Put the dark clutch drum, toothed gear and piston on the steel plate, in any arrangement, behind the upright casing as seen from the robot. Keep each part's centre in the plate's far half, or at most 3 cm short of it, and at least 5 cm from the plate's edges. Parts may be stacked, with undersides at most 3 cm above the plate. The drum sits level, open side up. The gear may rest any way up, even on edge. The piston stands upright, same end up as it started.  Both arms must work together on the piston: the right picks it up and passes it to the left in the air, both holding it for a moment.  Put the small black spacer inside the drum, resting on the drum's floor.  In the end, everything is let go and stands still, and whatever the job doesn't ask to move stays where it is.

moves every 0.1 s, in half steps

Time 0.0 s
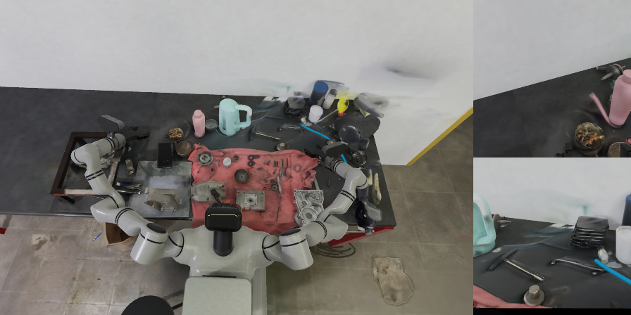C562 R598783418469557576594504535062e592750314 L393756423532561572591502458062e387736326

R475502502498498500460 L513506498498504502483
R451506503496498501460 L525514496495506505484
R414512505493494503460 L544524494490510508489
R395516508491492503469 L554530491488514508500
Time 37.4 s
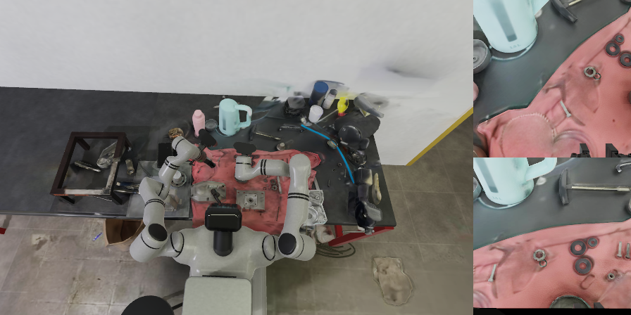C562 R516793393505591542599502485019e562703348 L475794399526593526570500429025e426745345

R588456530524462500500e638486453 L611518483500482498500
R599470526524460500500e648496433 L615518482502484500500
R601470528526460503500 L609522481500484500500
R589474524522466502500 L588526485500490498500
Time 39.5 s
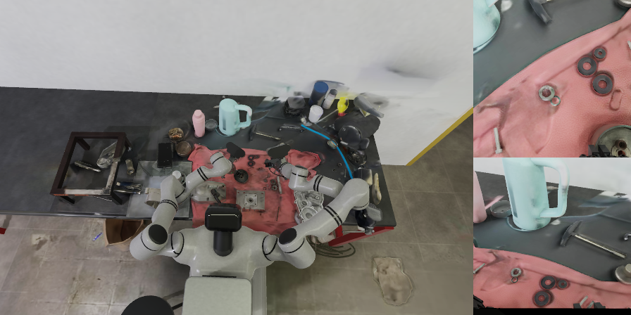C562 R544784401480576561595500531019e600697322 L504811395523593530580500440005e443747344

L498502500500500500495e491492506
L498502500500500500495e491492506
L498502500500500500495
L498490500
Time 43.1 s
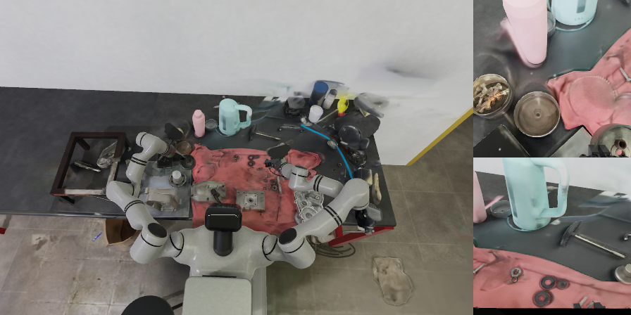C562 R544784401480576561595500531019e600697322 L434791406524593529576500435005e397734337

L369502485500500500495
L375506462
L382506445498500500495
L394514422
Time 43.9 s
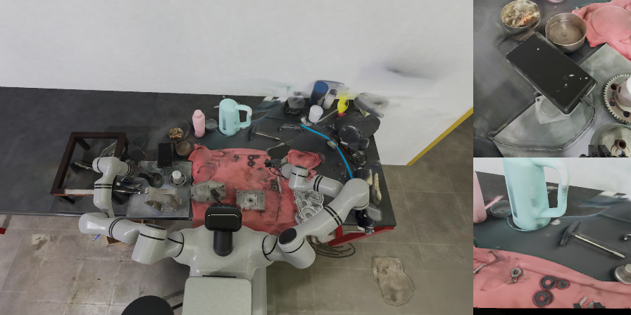C562 R544784401480576561595500531019e600697322 L398800383524593528575501433005e380738310

L499570484
L507552497
L505538497
L502522498
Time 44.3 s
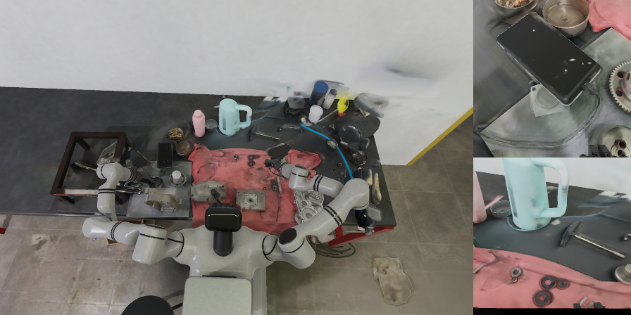C562 R544784401480576561595500531019e600697322 L398809382524593528575501434005e382743307

L503514496
L503510496498500498514
L503508496498500498513
L503508494498500500511
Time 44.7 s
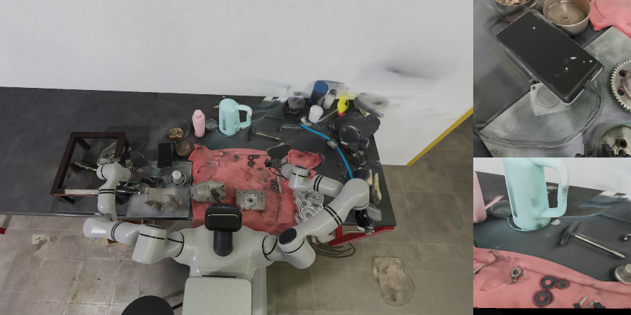C562 R544784401480576561595500531019e600697322 L398810383525593528575501434016e382743307

L503504496
L503504496
L503504496
L503506496
L503506496
L503504496
L503504496
L503504496
L503504496
L503504496
L503504496
hold
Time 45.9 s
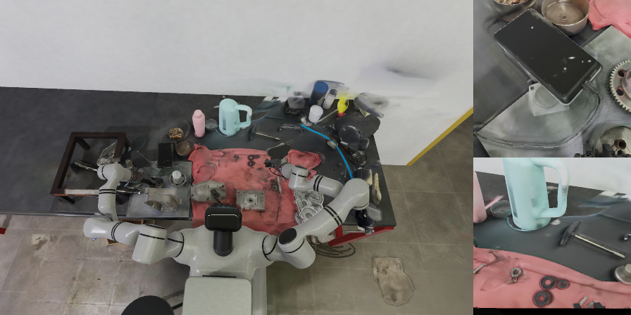C562 R544784401480576561595500531019e600697322 L398811382525593528575500433017e382743307

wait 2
L498488498
L498474498
L497444504
L497424506502504500500
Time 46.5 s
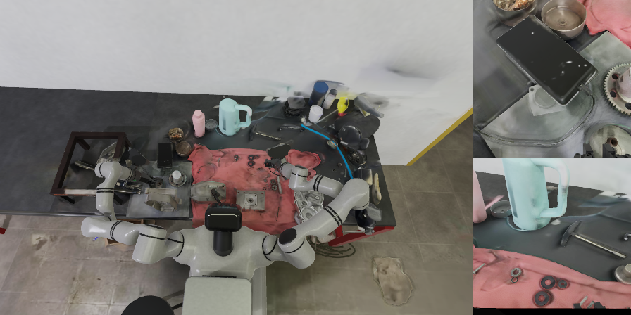C562 R544784401480576561595500531019e600697322 L398804382525593527575499433017e381740309

L490420508496524510500
L484428507491540517500
L483424513491546519500
L481426513489546518500
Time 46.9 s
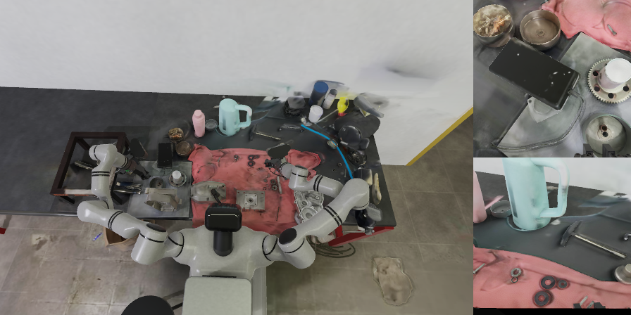C562 R544784401480576561595500531019e600697322 L395790382521597514553501415017e381727320

L485432514491538517500
L488440512493532515500
L490458508496524510500
L495468507497516506500
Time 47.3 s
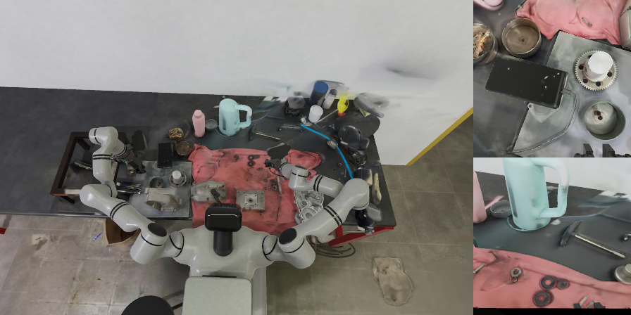C562 R544784401480576561595500531019e600697322 L393781384515599505533500406017e386717330

L495484503497508504500
L499492504
hold
hold
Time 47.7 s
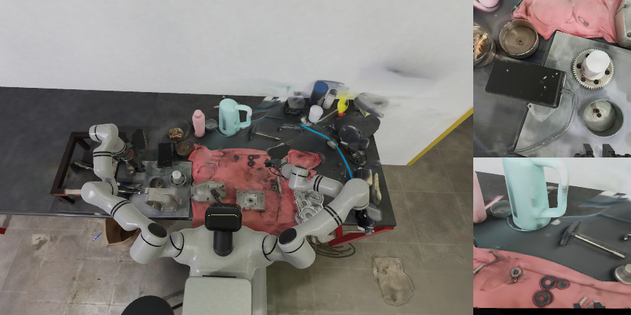C562 R544784401480576561595500531019e600697322 L393779384514599504531499405017e387715332

hold
hold
hold
hold
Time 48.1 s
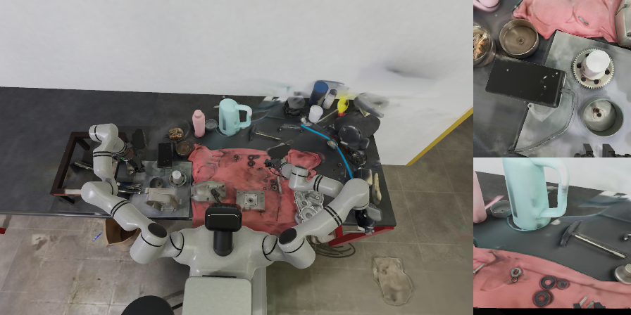C562 R544784401480576561595500531019e600697322 L393779384514599504531500405017e387715332

hold
hold
hold
hold
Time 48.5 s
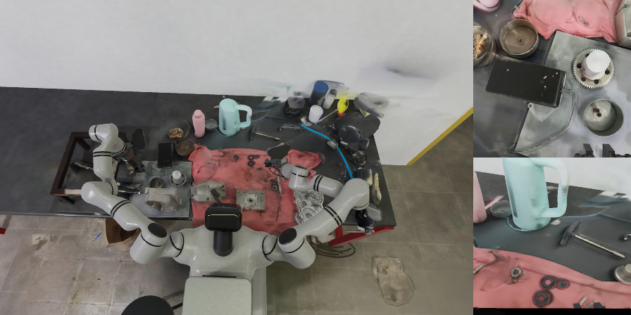C562 R544784401480576561595500531019e600697322 L393779384514599504531500405017e387715332

hold
hold
hold
